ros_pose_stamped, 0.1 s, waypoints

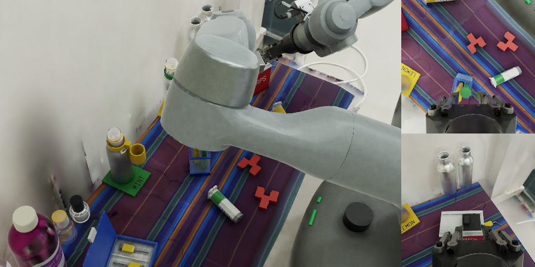R 453 -289 136, 55 -28 -78, -45 -89 0, 36. L 457 18 153, 12 0 -99, -71 70 -8, 35. Camera 141 676 1068, 29 -55 -78, -89 -46 0
right_pose: {position: {x: 0.4531, y: -0.2890, z: 0.1357}, orientation: {x: 0.918, y: -0.220, z: 0.320, w: 0.075}}
right_gripper: {position: 0.0357}
left_pose: {position: {x: 0.4568, y: 0.0183, z: 0.1529}, orientation: {x: -0.386, y: 0.921, z: -0.023, w: 0.054}}
left_gripper: {position: 0.0350}

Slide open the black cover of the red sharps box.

right_pose: {position: {x: 0.4563, y: -0.2828, z: 0.1344}, orientation: {x: 0.916, y: -0.216, z: 0.329, w: 0.076}}
right_gripper: {position: 0.0369}
left_pose: {position: {x: 0.4570, y: 0.0182, z: 0.1532}, orientation: {x: -0.387, y: 0.920, z: -0.024, w: 0.052}}
left_gripper: {position: 0.0353}
